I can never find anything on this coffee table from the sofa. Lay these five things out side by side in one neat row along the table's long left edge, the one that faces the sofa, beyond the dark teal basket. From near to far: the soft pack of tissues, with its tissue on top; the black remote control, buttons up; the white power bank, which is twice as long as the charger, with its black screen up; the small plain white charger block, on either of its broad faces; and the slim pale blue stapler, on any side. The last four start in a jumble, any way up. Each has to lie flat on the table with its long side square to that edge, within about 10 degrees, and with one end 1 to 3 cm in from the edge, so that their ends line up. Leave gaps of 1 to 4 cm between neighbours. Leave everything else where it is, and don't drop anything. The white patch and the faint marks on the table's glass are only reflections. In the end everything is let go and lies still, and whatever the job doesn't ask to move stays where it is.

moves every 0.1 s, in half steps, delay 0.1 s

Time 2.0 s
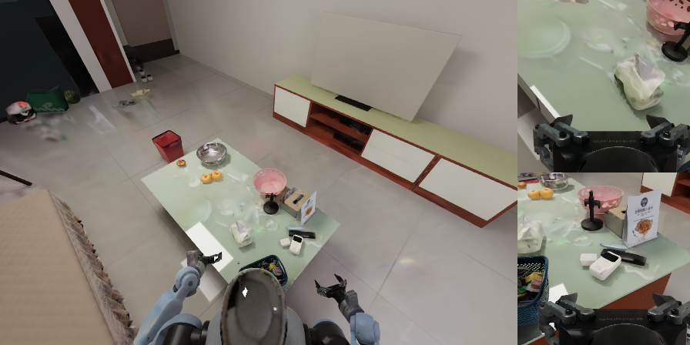C546 R581784345480558579597498526104e571744199 L439789377514571569598480500104e383753249

L623532654429474524500e537374968
L613524662430470526500e570322941
L593518671432464530500e613298902
L577508684435458533500e659294853
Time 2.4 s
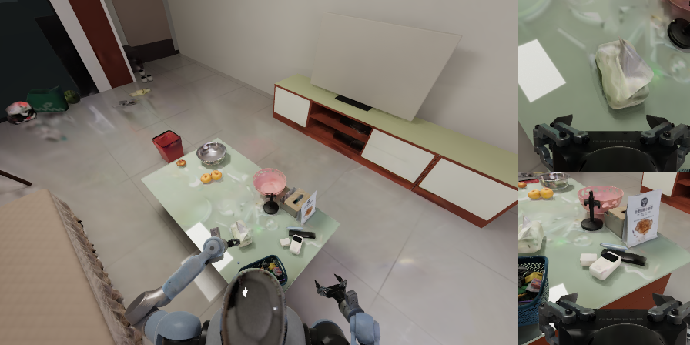C546 R581784345480558579597498526104e571744199 L463800395512589544596478517104e390752303

L565494696441454532500e702304794
L527474657465464526500e657350690
L498470603482474519500e598402603
L481476551498488510500
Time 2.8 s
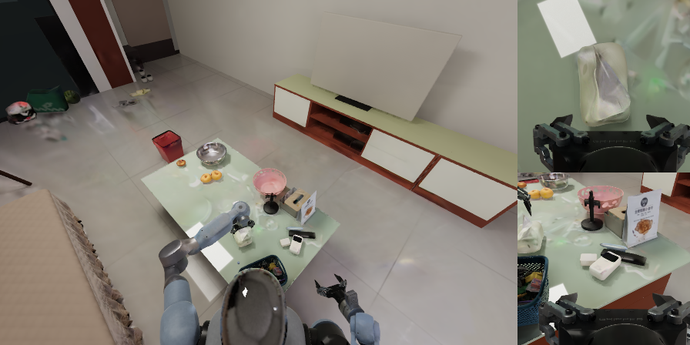C546 R581784345480558579597498526104e571744199 L477803416498599517593495535104e411731342

L483502505
L496502497
hold
hold
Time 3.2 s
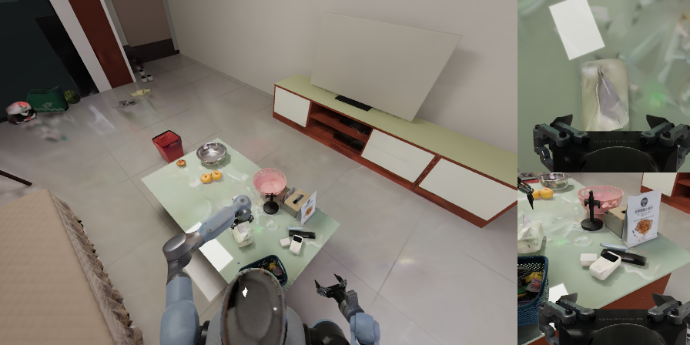C546 R581784345480558579597498526104e571744199 L475800422493598516592500540104e416727347

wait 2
L495540507
L491578515500498500500
L486602512498496502500
L486598512e520516502
L488586512e520508504
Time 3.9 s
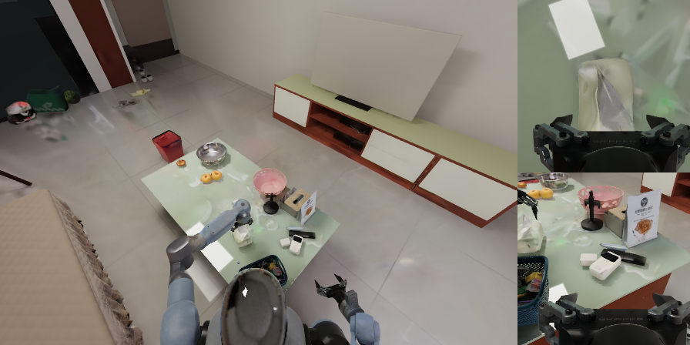C546 R581784345480558579597498526104e571744199 L474812424494598516591499541104e418730346

L486576512
L492554509
L495540503
L499518504502498500477
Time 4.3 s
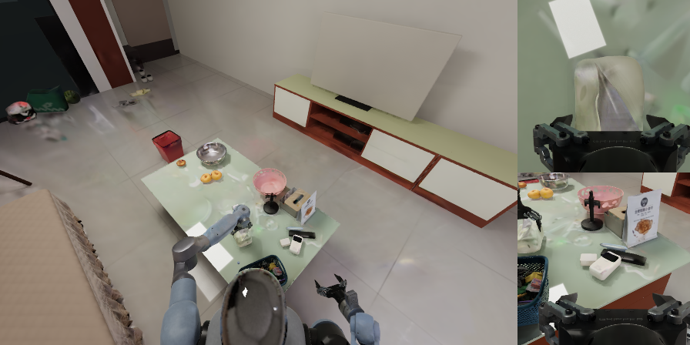C546 R581784345480558579597498526104e571744199 L472827427493599516591500542104e422732346

L500506502502498500477
L502500500500500500482
L500500500500500500489
L500502500500500500491
